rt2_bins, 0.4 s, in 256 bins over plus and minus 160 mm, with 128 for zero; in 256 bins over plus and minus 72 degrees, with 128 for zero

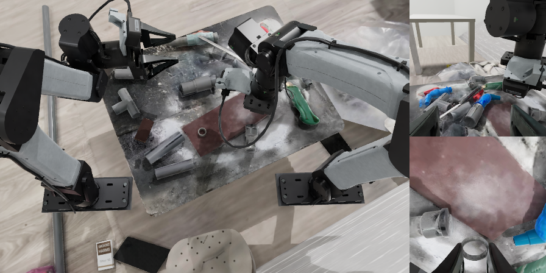R 199 -130 82, 1 1 -100, 96 -30 1, 20. L 291 70 188, 11 -99 0, -99 -11 3, 59. Camera -90 15 731, 31 -3 -95, -3 -100 2

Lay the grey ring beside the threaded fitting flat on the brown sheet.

0 131 129 91 128 128 128 234 128 128 128 128 128 128 102
